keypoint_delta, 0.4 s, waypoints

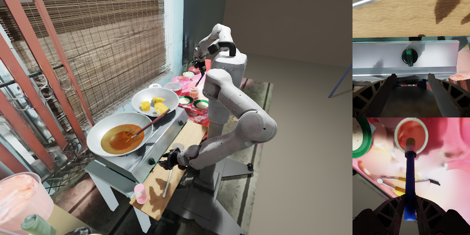R 276 693 1564, 20 98 8, -34 0 94, 15. L -86 774 576, -72 58 38, -47 -1 -88, 56. Camera 1103, 0 62 78, 100 0 0

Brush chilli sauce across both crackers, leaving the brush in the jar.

R495525500495500514505500486 L501501500501500503496500496
